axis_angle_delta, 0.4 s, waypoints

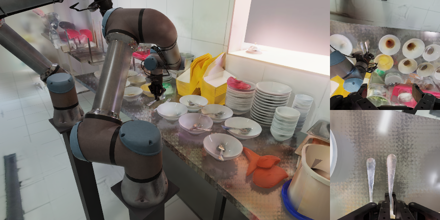R 525 216 37, -1 0 -100, -16 99 0, 7. L 379 365 470, 48 0 -88, -3 100 -1, 88. Camera -281 -689 598, 61 63 -47, 72 -70 0

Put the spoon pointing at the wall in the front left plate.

right position: -4.1 -9.2 10.5; rotation: -0.20 0.95 0.24 19.6; gripper: 0.0
